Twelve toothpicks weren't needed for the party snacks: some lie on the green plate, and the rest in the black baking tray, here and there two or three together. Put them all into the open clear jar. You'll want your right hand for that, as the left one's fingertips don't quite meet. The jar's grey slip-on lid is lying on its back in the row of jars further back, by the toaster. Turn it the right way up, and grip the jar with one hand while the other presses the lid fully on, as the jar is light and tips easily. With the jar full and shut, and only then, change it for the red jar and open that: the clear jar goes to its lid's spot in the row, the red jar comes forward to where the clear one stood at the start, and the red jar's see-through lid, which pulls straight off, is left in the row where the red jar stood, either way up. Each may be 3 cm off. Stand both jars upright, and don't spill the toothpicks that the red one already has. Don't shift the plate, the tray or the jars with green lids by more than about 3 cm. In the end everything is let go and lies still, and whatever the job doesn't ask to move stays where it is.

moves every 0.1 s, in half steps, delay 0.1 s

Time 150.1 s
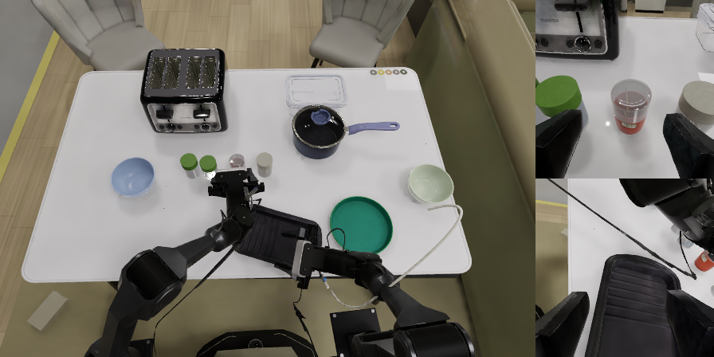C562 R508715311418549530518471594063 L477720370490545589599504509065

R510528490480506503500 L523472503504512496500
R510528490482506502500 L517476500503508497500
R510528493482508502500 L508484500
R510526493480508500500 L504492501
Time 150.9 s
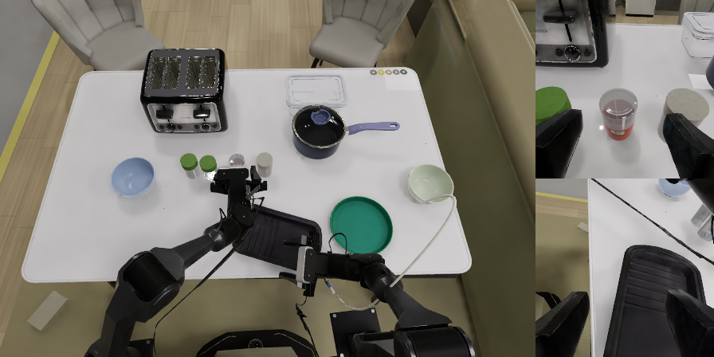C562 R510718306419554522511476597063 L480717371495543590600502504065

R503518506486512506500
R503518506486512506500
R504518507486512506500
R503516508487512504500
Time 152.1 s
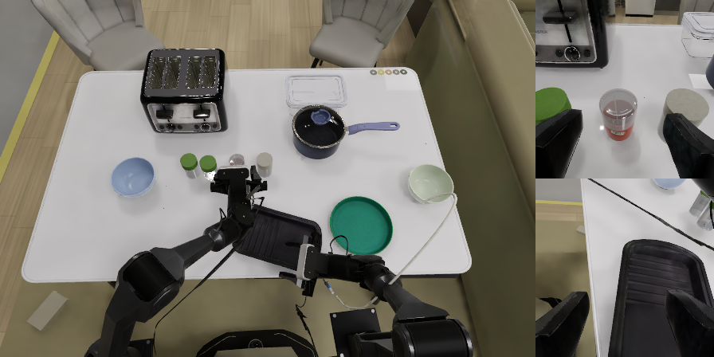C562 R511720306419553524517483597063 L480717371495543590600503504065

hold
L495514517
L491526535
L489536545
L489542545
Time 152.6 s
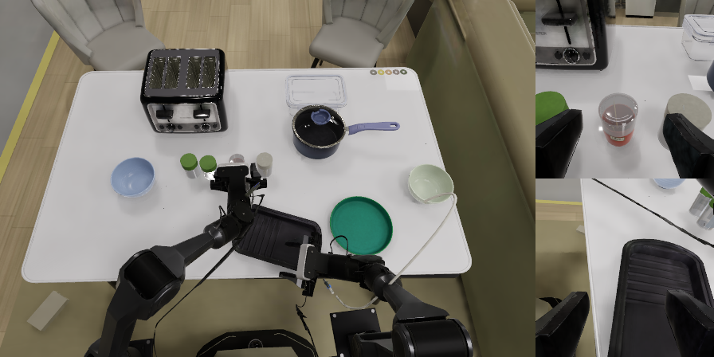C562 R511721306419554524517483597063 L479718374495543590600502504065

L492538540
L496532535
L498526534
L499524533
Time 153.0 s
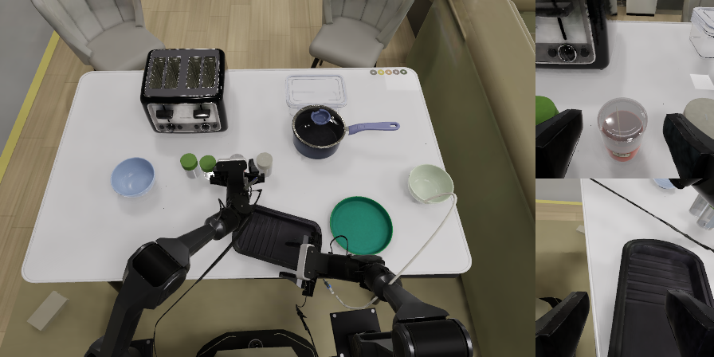C562 R511721306419554524517483597063 L478723380495543590600502504065

L499516521
L499510510
L499506504500502500460
L500504503500502500460
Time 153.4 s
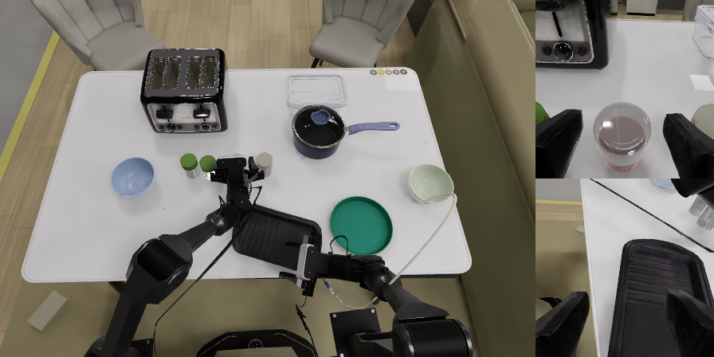C562 R511721306419554524517483597063 L478725383495544590600501505058

L500504503500502500460
L500506503500502500460
L499504501500502500460
L499504501500500500460
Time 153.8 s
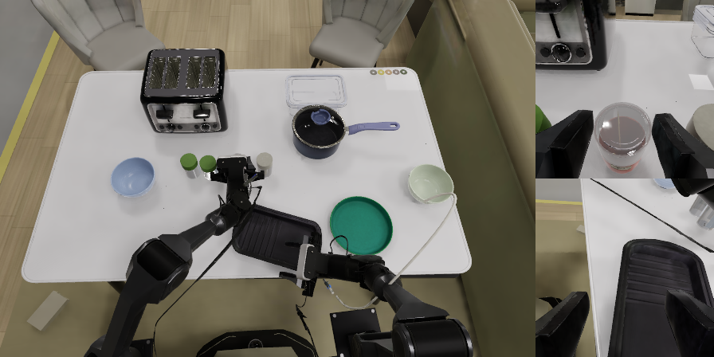C562 R511721306419554524517483597063 L478725383496543590600502504046

L499504499
L499504499
L499504499
L499504499
L499478496
L498452490501500501490
L497426492510504504490
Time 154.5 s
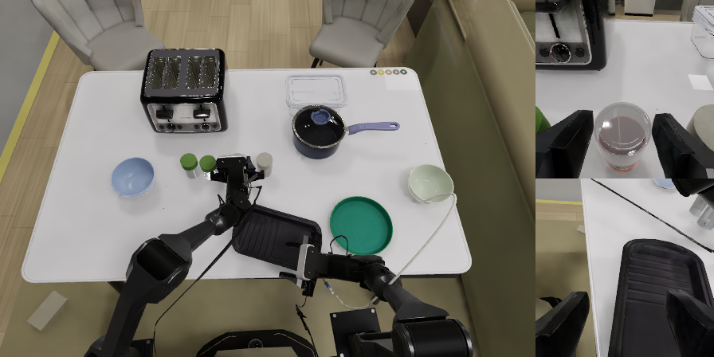C562 R511721306419554524517483597063 L478725383496543590600502503046

L494402494518508504490
L496392499528514508490
L497386500537518511490
L501384496540522511490
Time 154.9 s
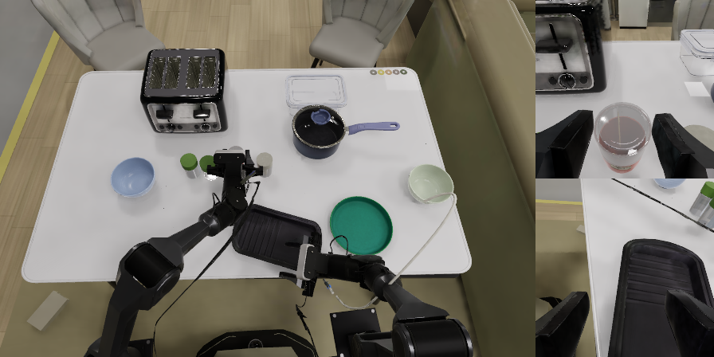C562 R511721306419554524517483597063 L478714383499537593600504499046

L504382490543526511490
L513384481543530508490
L517388474541532507490
L522400463538536507490
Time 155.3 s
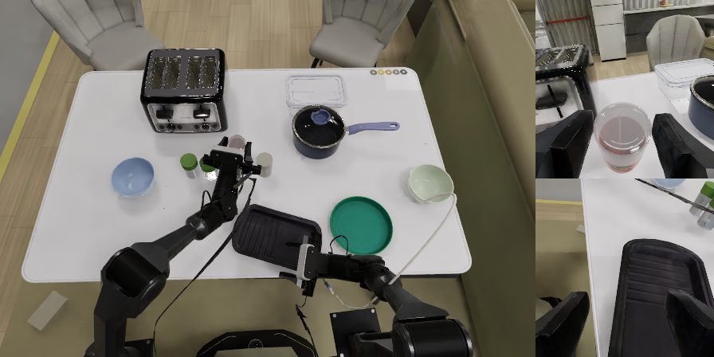C562 R511721306419554524517483597063 L480697381517517597597513481046

L526408456535536507490
L530422446533538507490
L533432437531540505490
L533446429525542503490
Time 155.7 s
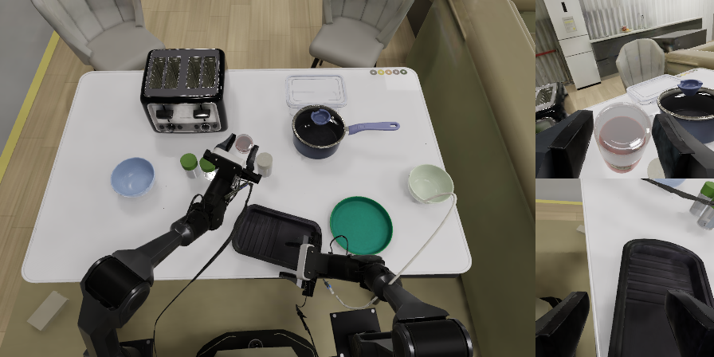C562 R511721306419554524517483597063 L486687374540506592588524460046

L534456425521542501490
L521460450516528496490
L519470449514528494490
L519478440510530493490
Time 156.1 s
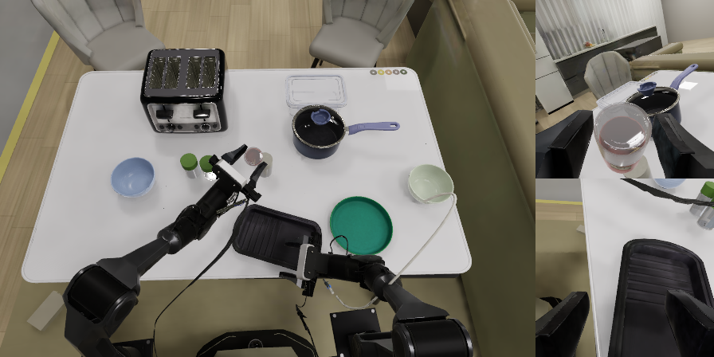C562 R511721306419554524517483597063 L492685363559505580575533443046

L514480449508524491490
L518486442504526493490
L516492438501528493490
L513494443498526490490
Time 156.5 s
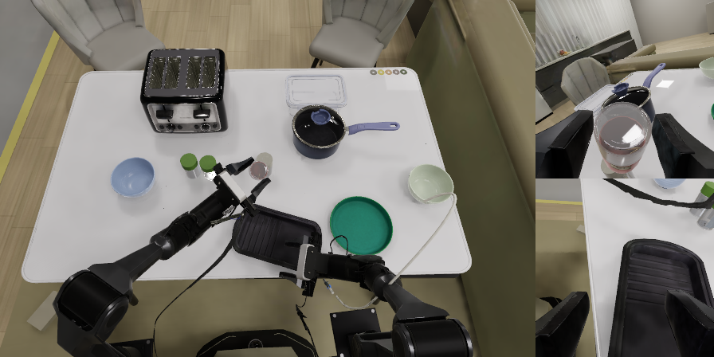C562 R511721306419554524517483597063 L495687354572507569563537432046

L513500440494528492490
L512506436493528493490
L509506439490526493490
L506512436487524493490
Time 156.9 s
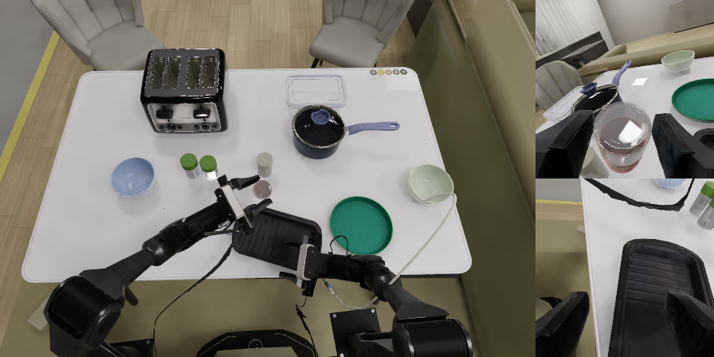C562 R511721306419554524517483597063 L498691341584514553545538419046

L505516435484524493490
L505518438484522493490
L501520436482522496490
L498522434479522496490
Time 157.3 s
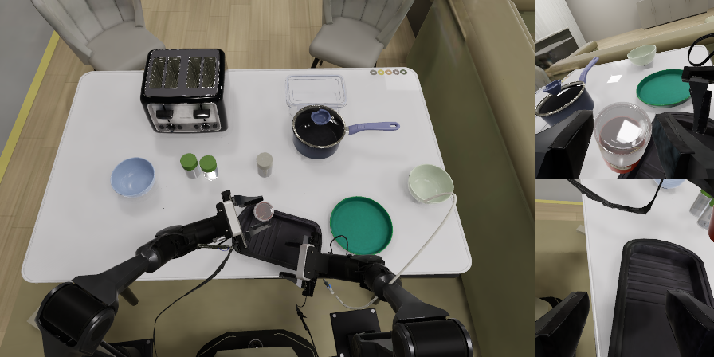C562 R511721306419554524517483597063 L499696329590522537528536411046

L496522438477520497490
L495526436475520497490
L494526441475516497490
L495522451476512496490
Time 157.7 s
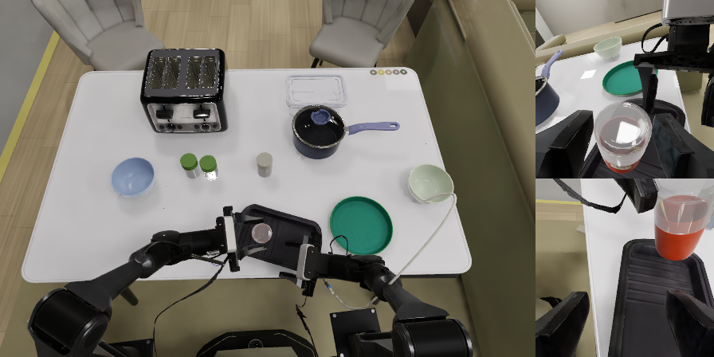C562 R511721306419554524517483597063 L497702317593532521511530405046

L501520462479508496490
L507516470480504495490
L508514477479502493490
L510510482480500492490
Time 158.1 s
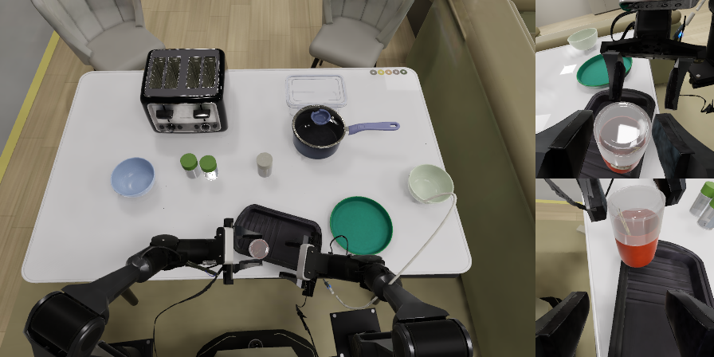C562 R511721306419554524517483597063 L496706309592537512502526404046

L517508488482498490490
L523506494483496489490
L525506497483494489490
L525510503483494489490
